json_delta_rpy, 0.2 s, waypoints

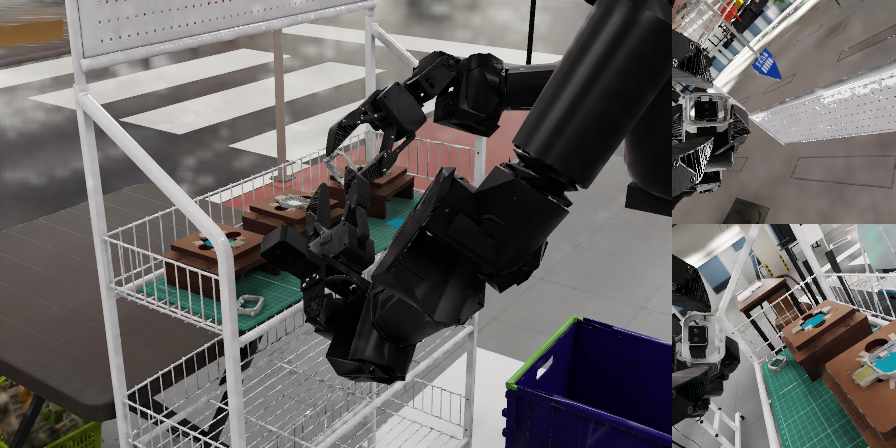R 511 10 203, 12 90 -41, -58 -27 -77, 50. L 494 50 197, 53 -71 46, -76 -16 63, 46. Camera -200 1057 624, 53 -76 -38, -82 -57 0

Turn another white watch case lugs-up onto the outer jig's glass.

{"right": {"position": {"x": -0.1, "y": 0.3, "z": 0.0}, "rotation": {"roll": 0.0, "pitch": 0.0, "yaw": 0.1}, "grip": 0.36}, "left": {"position": {"x": 2.5, "y": 1.9, "z": 1.0}, "rotation": {"roll": 0.0, "pitch": 0.0, "yaw": 0.2}, "grip": 0.48}}
